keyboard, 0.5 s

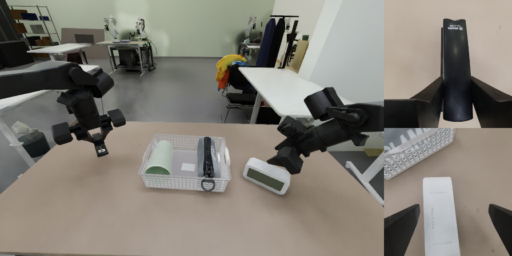R 270 351 376, -44 81 39, 64 -2 77, 75. L -314 337 427, -18 95 26, 81 -1 59, 24. Camera 468, 1 56 83, 100 -1 0

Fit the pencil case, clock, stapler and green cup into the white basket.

R> d27 f10 s27 i1 q3 x1 L> x20
